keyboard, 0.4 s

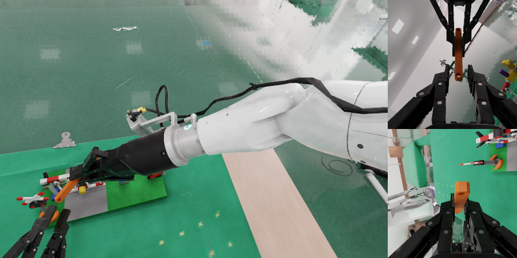R -200 461 228, -85 52 -2, 52 85 5, 13. L -221 478 156, 18 -19 97, 52 85 7, 26. Camera 742, 7 77 63, 100 -9 0

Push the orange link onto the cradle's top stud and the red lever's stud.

R> d13 f5 i12 q8 l3 x13 L> z6
